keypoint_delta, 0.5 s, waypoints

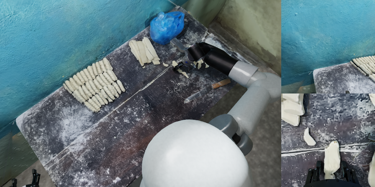R 239 1005 574, -16 96 23, 83 1 56, 48. L -453 772 -50, -43 28 86, 89 0 45, 69. Camera 1021, 0 93 37, 100 0 0

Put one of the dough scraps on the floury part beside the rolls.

R501500500510500506492499493 L500500500
